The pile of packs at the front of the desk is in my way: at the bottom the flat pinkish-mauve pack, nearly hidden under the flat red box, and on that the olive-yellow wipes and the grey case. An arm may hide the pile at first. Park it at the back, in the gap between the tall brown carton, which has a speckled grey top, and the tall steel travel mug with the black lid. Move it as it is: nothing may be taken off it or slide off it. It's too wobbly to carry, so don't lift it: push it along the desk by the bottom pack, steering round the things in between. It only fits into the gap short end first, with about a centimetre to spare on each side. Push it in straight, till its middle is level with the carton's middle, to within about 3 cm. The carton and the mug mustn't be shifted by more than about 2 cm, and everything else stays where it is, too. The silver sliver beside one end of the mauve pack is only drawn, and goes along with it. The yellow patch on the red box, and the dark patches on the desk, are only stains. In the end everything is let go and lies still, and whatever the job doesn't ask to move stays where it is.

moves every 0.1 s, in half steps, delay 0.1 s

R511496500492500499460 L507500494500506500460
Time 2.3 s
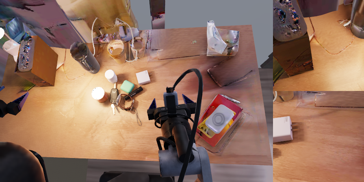C573 R507685292490560580599500512104e519641174 L372656296523560577596499472104e350627180

R522492499486500498460 L514500488502512501460
R537476505478498495460e573508559 L519502480502520501471
R549474503467498495460e589506587 L526502474503526499489
R557466509468498493460 L525502471503528499500
R557470509468500493460 L526504470501528498500
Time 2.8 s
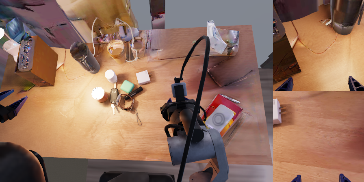C573 R515683290491577564599501513034e530642186 L378656291537558573589499455061e349623177

R558474507466500492474 L526504470500528500500
R558476507466500494492 L528502470502528501500
R559478505466500494500e570452597 L528502470503530499500
R559478503466500494500e571438589 L528504470501530498500
R562482502464498492500 L528504470501528498500
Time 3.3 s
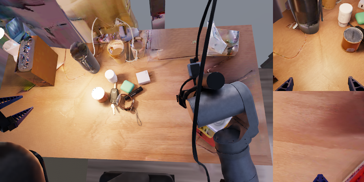C573 R529677290494593535599501513000e546635212 L386656283557556560573500432061e345618176

R556484502464500493500 L529502471501530498500
R556484502464500493500e561404571 L529502471501530498500
R556484500468500493500 L528502475503526499500
R537490500480500496500 L520502483501518498500e508520512
R527494498482500497500e512454533 L515500485501514498500e510524513
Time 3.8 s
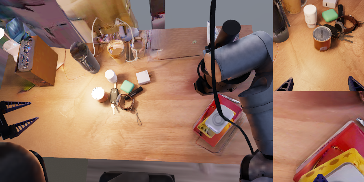C573 R542673290499600506599501514000e558617230 L394656276571554545553500415061e343618180

R529494499480500496500e511452535 L514498488503514499500
R532492502484502496500 L514500488501514498500
R522496500486500496500 L513500490500512500500
R518496499488500497500 L509500493500508500500e513524510
R515496500492500499500 L509500493501506498500e520530510
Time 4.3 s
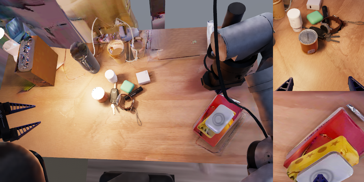C573 R548672289501600491599500514000e559608238 L397657273576554536543500410061e344621182

R515496500492500499500e505468513 L505498498501504498500
R513496499492500499500e507466514 L503500497500506500500
R517496501494502498500 L506500496500506500500
R513498499494500498500 L507500494500506500500e516522509
R509496499 L504500495e520528509
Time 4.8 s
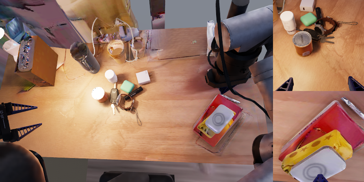C573 R551672289502599484599501514000e559603242 L399657271578553532539500408061e346625184

R502498501e504480506
Re505480504
R506498500
hold
hold
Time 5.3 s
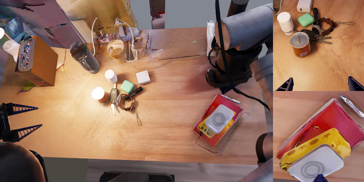C573 R551671289502599484599500515000e560600242 L399656271579553532538500407061e348627185

hold
hold
hold
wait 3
R500506506497494501500
R500514511494486500500
